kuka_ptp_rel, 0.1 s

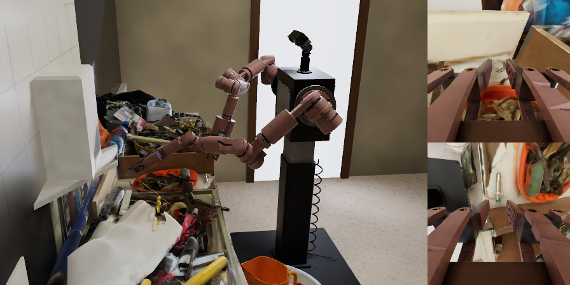R joints -8 123 60 -32 15 96 -29, 371 60 106, 31 -1 -95, 95 -2 31, 30. L joints -138 -89 144 -52 3 35 -65, 740 122 78, 77 -32 -55, -32 -94 10, 25. Camera 552 1838 827, -10 -93 -34, -99 10 0

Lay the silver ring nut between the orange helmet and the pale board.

R: PTP_REL {A1 0.25, A2 0.15, A3 0.21, A4 0.48, A5 -0.09, A6 -0.21, A7 -0.07}
R: GRIP(31.3)
L: GRIP(19.7)
